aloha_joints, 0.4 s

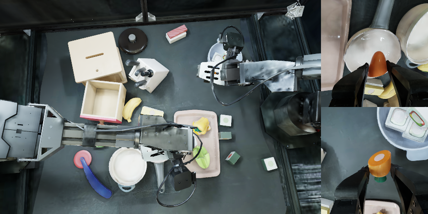R joints -19 -8 47 -29 40 104, 153 -206 74, 37 10 -92, -17 -97 -17, 30. L joints -6 44 -32 -2 92 71, -56 -17 68, 1 24 -97, -21 95 23, 28. Camera -97 -12 714, 24 -3 -97, -9 -100 1
[-0.110, 0.764, -0.558, -0.034, 1.609, 1.231, 0.47, -0.333, -0.140, 0.824, -0.499, 0.707, 1.818, 0.50]

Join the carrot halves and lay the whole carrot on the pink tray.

[-0.107, 0.741, -0.577, -0.038, 1.615, 1.234, 0.00, -0.331, -0.144, 0.804, -0.498, 0.708, 1.811, 0.00]
